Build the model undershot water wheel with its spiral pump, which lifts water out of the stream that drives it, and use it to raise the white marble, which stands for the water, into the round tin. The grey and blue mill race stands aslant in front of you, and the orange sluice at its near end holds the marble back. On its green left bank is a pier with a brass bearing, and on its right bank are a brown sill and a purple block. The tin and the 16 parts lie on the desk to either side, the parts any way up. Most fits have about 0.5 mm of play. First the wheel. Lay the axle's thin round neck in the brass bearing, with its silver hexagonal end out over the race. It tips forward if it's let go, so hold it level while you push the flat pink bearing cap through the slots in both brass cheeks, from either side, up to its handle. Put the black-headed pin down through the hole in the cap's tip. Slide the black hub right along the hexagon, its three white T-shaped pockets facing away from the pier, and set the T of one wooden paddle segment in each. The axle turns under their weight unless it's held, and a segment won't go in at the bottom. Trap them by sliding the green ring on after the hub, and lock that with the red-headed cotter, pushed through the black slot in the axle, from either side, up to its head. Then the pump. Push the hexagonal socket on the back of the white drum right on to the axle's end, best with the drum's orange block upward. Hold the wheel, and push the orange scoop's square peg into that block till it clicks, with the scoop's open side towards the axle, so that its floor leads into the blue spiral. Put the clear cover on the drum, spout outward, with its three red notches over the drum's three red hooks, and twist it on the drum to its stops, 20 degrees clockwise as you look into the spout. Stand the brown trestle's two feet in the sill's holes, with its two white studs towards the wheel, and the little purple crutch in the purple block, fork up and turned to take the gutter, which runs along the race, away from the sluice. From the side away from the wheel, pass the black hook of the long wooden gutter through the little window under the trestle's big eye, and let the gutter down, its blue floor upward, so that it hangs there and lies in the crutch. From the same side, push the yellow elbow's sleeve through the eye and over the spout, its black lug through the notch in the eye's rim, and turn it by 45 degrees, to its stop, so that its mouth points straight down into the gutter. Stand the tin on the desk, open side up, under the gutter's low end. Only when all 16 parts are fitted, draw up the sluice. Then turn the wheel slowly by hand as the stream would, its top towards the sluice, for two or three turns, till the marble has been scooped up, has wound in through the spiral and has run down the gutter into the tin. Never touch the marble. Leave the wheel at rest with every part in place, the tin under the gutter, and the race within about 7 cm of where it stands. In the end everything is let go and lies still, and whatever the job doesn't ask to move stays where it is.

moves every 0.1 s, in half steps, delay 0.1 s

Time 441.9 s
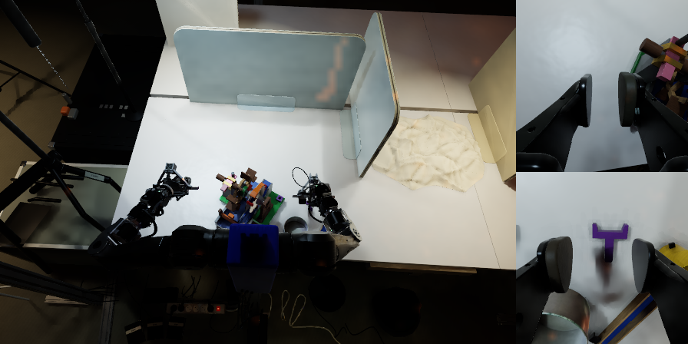C561 R561808385501596527600500498053e574743322 L437762385521571567598483488024e399717305

R504504492
R506502494
R506502494
R504502494
R504502494
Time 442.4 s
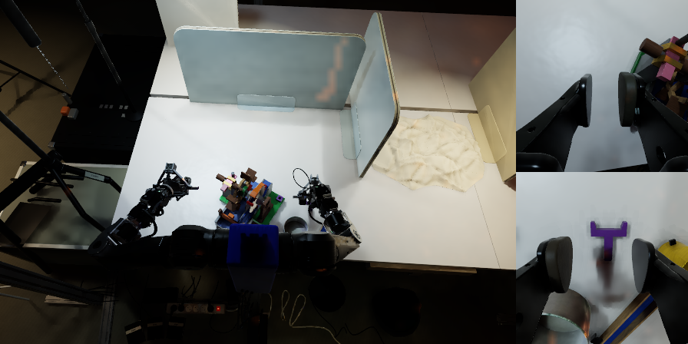C561 R562808384501596528600500497053e574743321 L437762385521571567598483488024e399717305

R502502496
hold
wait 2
R504518504
R506536508
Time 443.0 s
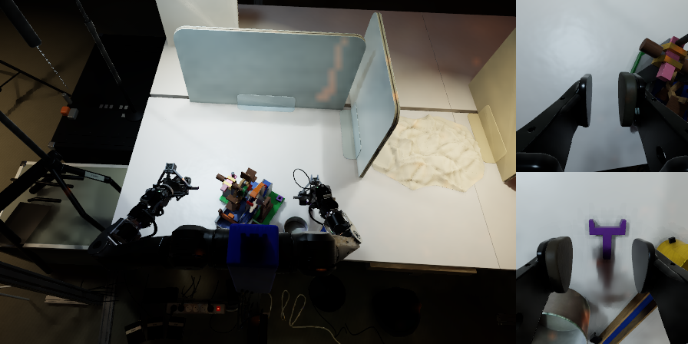C561 R562809384501596527600500497053e574743321 L437762385521571567598483488024e399717305

R504540508498502500500
R494532512
R492524516
R492522514
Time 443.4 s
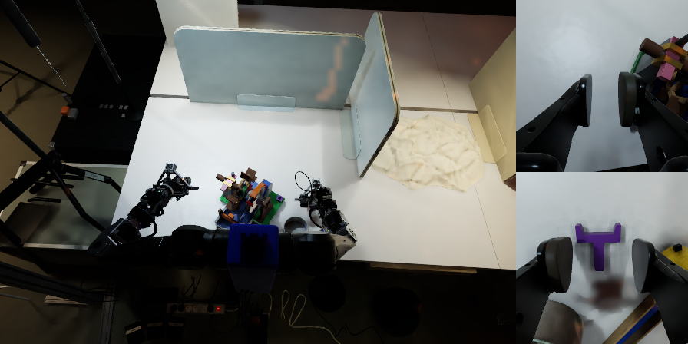C561 R564816384501597526600500495053e571745323 L437762385521571567598483488024e399717305

R492512510500498500472
R492504508500498498472
R494498508502498498484
R492498506502498500487
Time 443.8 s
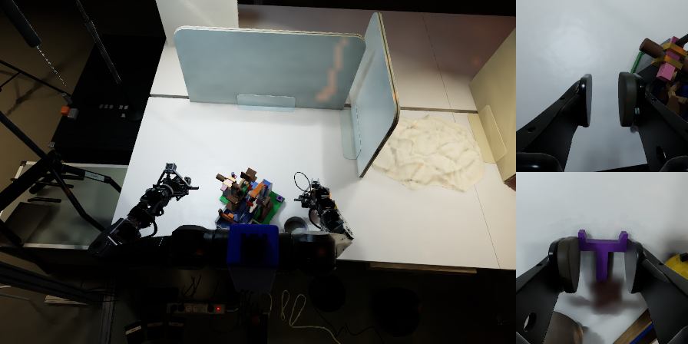C561 R564818385502597526600500495039e569745324 L437762385521571567598483488024e399717305

R494498506502498500487
R496500504502498500487
R494500504
R496498504
R496500502
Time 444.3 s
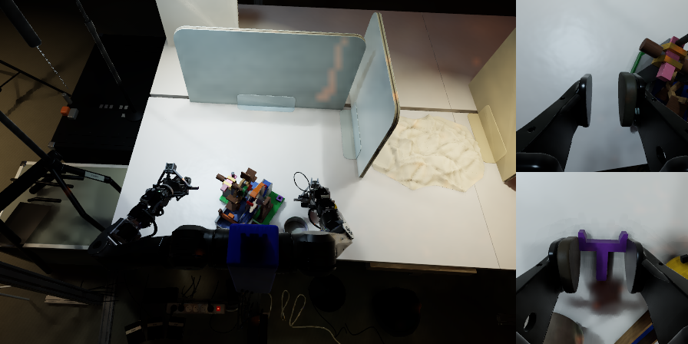C561 R564818385502596526600499495039e569745325 L437762385521571567598483488024e399717305

hold
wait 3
R500474500
R498450500500502502490
R488430500512502512490
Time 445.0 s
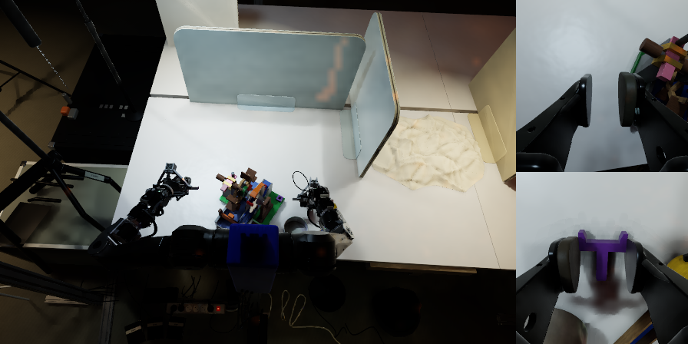C561 R562815386501596526600500496039e570745324 L437762385521571567598483488024e399717305

R482422499523504521490
R464418489531504531490 Le508518492
R454414487537506537490 Le510522490
R448412488539506541490 L522494497512504494500
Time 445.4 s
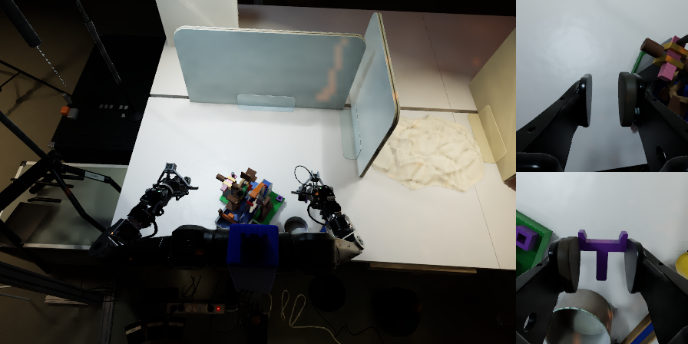C561 R553796388482586547597522496039e577744314 L437762385521571568598483488024e400718304

R448412486539506541490 L538490495522510491500
R446412486539506541490 L562482492536516487500
R442412486539504541490 L576478492544520485500
R440412486539506543490 L586480487545522483500
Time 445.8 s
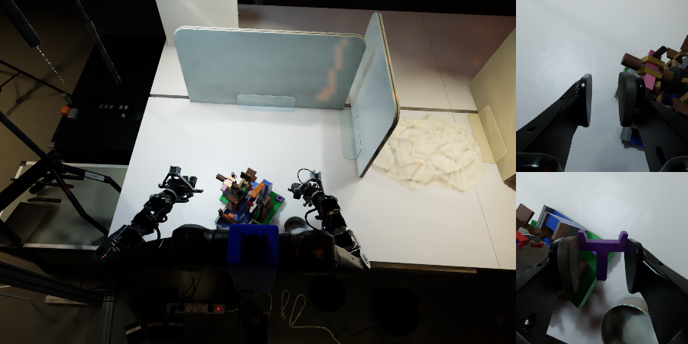C561 R542777387463561570587549503039e577746301 L447758386532551580595481474024e403723300

R436410488539506545490 L586480487545520483500e541564469
R438412488539504545490 L588482487543520483500e549568474
R438410490541504545490 L586480489545520481500
R438410492541506545490 L582480491545518481500
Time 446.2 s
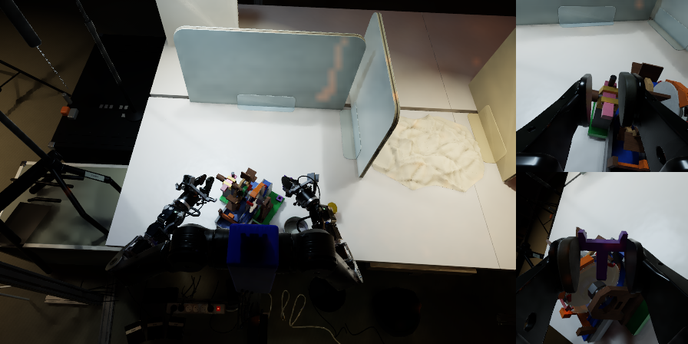C561 R531760386452529583571568517039e571750294 L462752384548521585588484455024e409732297

R436408492539506545490 L582480493545518481500
R438408492539506545490 L584476495547518481500
R436406492541504545490 L582474497547518483500
R444424494533502539490 L584474499547518483500
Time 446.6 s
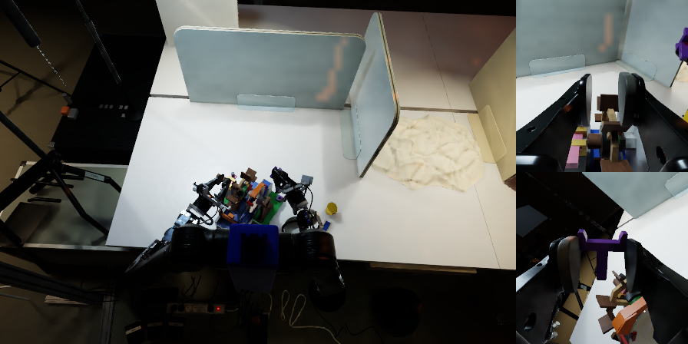C561 R518739385454484587547579539039e558755291 L481747381561482577577493437024e421744299

R454440495525502531490 L582472501549518482500
R476468499514502516490 L584472501549518482500
R490490500504500506490 L584472503547518483500
L570476506540516487500
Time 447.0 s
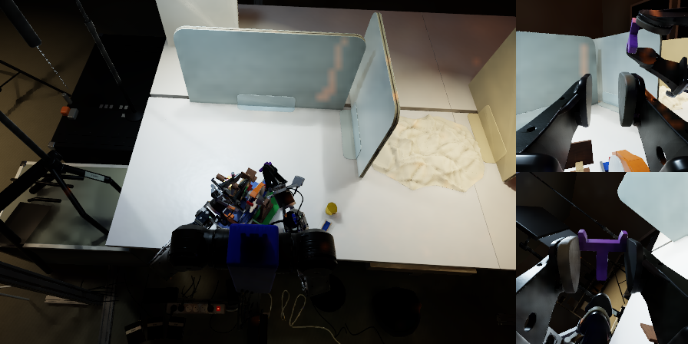C561 R512731384458468585537580548039e549757291 L497742379567451556567508427024e433752307

L558480508532512489500
L530488509518504495500
Re512498504 L514496510
Re512498504 L502498506
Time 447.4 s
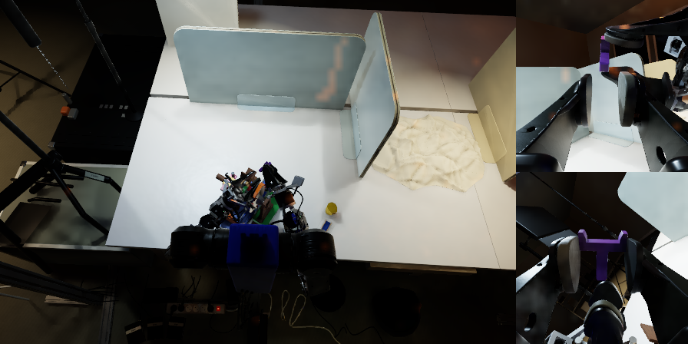C561 R512731384458467585536580548039e549757291 L504739379567440544564515424024e440754314

L500502504
L500502504
L500502504
L498502504
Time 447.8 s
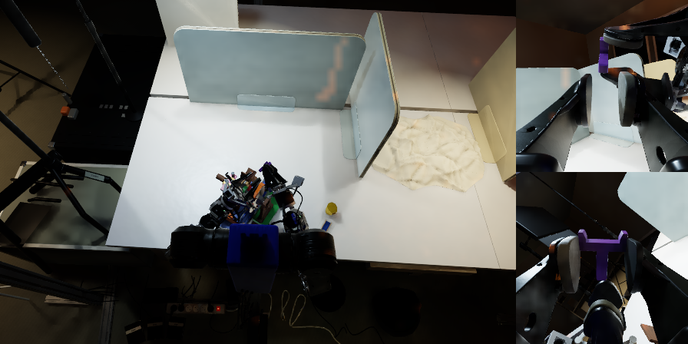C561 R512731384458468585537580548039e550757291 L504739379567440544564515424024e440754314

hold
hold
hold
hold
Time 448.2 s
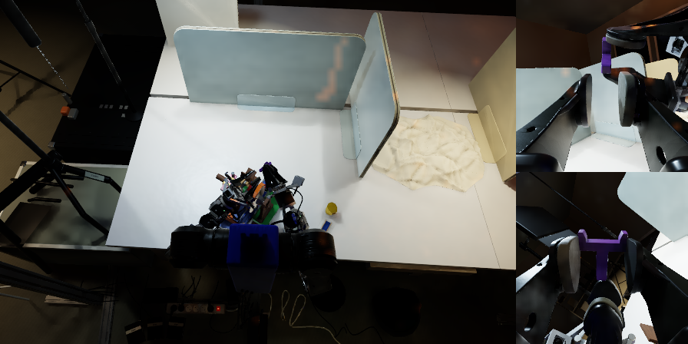C561 R512731384458468585537580548039e550757291 L504739380567440544564516425024e441754315

hold
L512488506498502502500
L524476513
L526468513
L524468513504500500500
L522474513
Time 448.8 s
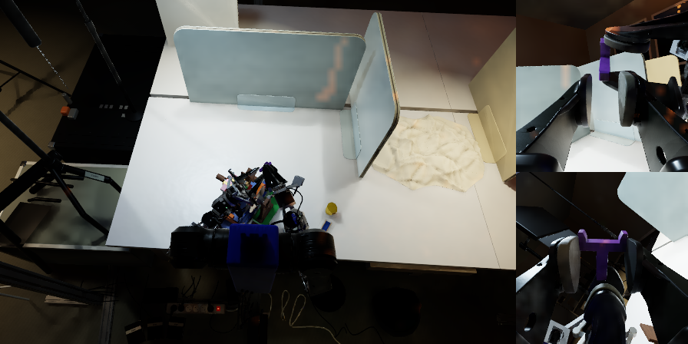C561 R512731384458468585537580548039e550757291 L508736382569443545563516424024e442754316

L520476513
L512484508502502498476
L506490502500502498476
L502496500500500498488
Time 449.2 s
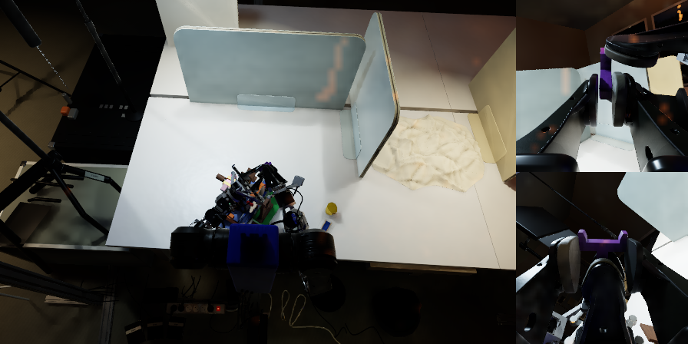C561 R512731384458468585537580548039e550757291 L511733384569443545563517424010e444754318

L500496500500500498492
L500496500500500498492
L500496500500500498492
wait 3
R502500500500500500514
R502502500500500500513
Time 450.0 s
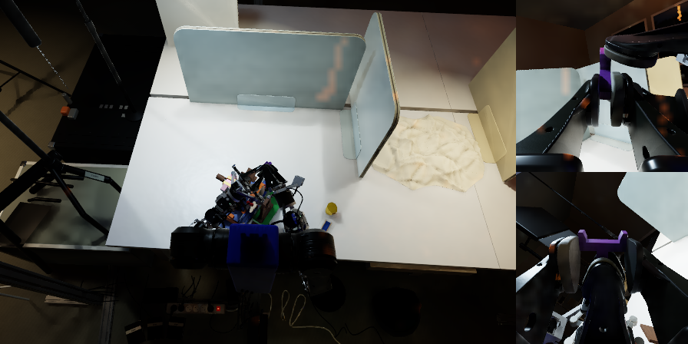C561 R512731384458468585536580548041e551757291 L511733384568443545563516424010e444754318

R511510480500500500509
R523516459
R546530449492502490500
R564536448485504480500
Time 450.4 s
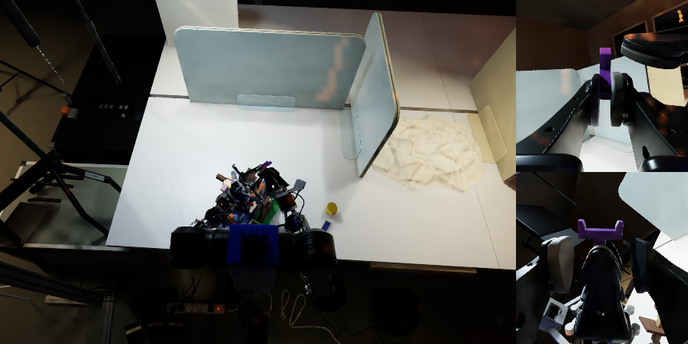C561 R514733380457468585537579548051e554755287 L511733384568442545564516424010e444754318

R587544459475504465500
R599552469467502453500
R609550475466502445500
R609548475466502445500
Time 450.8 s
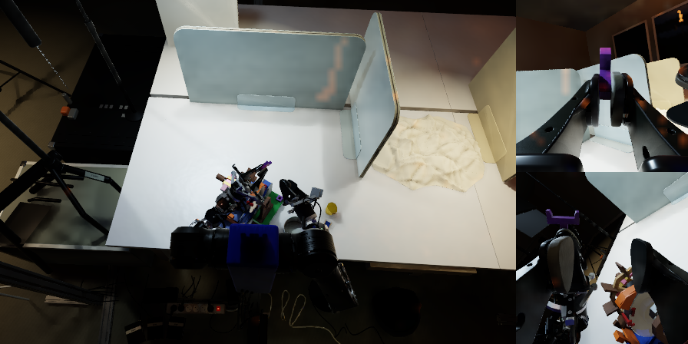C561 R533743373455499589560574531051e571745277 L511733384568442545564516424010e444754318

R609546475466502445500
R609548477466500445500
R609548477464500445500
R609548477464502445500
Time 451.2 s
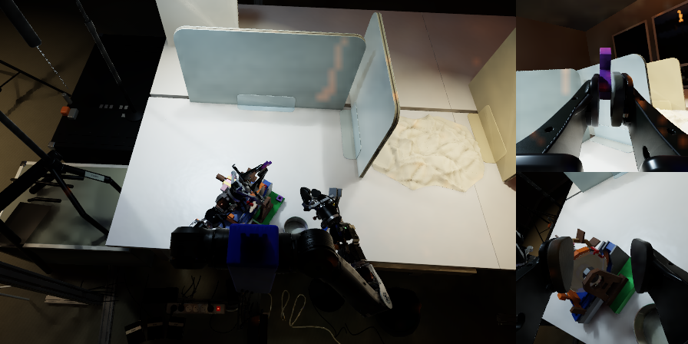C561 R551752370460531586581556517051e585733275 L511733384568442545564516424010e444754318

R593542479471502455500e536448501
R575534482475500463500e522466501
R542516491487502480500
R518502497496502492500
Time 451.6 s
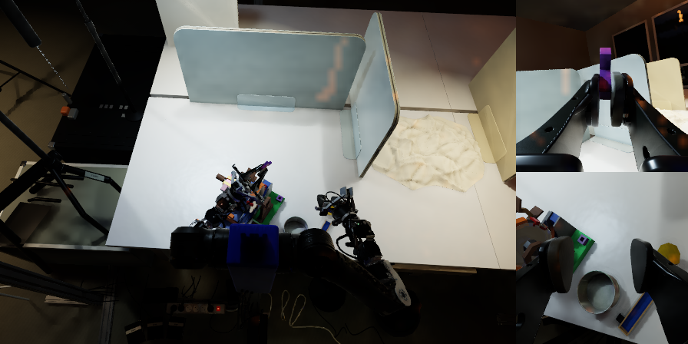C561 R567760366474557578594533507051e593724275 L511733384568442545564516424010e444754318

hold
hold
hold
hold
hold
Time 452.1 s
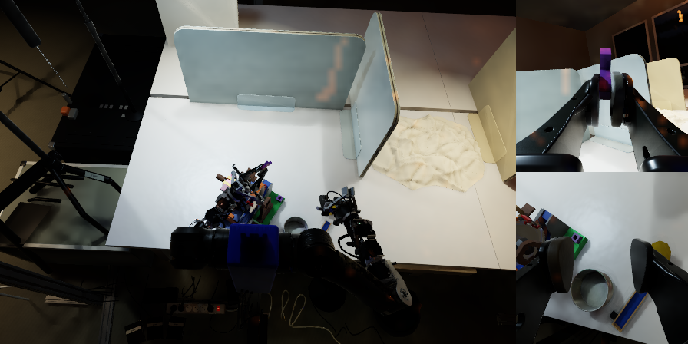C561 R568760366475557578594532507051e593723275 L511733384568442545564516424010e444754318

hold
hold
hold
R486496498512490500473 L500506484508508510491
R474492497522480497473 L499512468519518519491
